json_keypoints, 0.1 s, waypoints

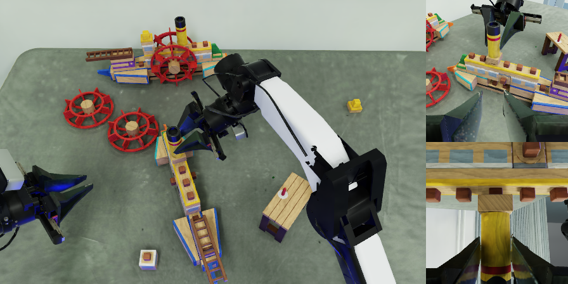R 400 67 153, -28 80 -53, -95 -32 0, 28. L 275 212 208, 60 -70 -40, -76 -65 0, 20. Camera 5 -8 708, 58 0 -81, 1 -100 0
{"right": {"points": [433.0, -29.2, 216.1, 422.5, 75.0, 152.7, 377.3, 59.6, 152.9]}, "left": {"points": [203.5, 295.9, 255.5, 260.1, 199.6, 207.6, 290.1, 225.4, 207.5]}}

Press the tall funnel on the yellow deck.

{"right": {"points": [431.8, -31.3, 219.1, 408.5, 70.3, 159.0, 389.5, 63.9, 158.8]}, "left": {"points": [204.0, 295.8, 256.7, 260.0, 199.5, 208.1, 289.8, 224.8, 208.0]}}
